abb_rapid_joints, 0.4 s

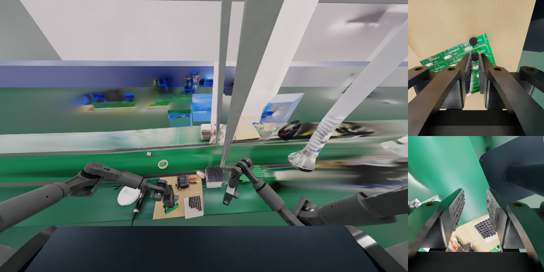R joints -82 106 67 -104 4 106 153, 312 -145 190, 0 0 -100, -92 39 0, 29. L joints 42 85 8 -75 -50 52 -10, 330 218 38, -1 1 -100, -99 -11 1, 9. Torso joints 334. Base. Camera 57 0 956, 73 -1 -68, 0 -100 1
T_ROB_R: MoveAbsJ [-81.9,105.7,66.7,-104.0,4.0,105.9,152.8], vmax, fine, tool0;
T_ROB_R: g_MoveTo 29.1;
T_ROB_L: MoveAbsJ [41.6,84.8,8.3,-75.2,-50.0,52.1,-10.1], vmax, fine, tool0;
T_ROB_L: g_MoveTo 9.1;
Set_torso [334.0];
Set_base [0.0,0.0,0.0];

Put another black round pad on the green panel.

T_ROB_R: g_MoveTo 30.4;
T_ROB_L: MoveAbsJ [41.7,85.6,8.6,-73.9,-49.6,50.9,-10.2], vmax, fine, tool0;
T_ROB_L: g_MoveTo 6.3;
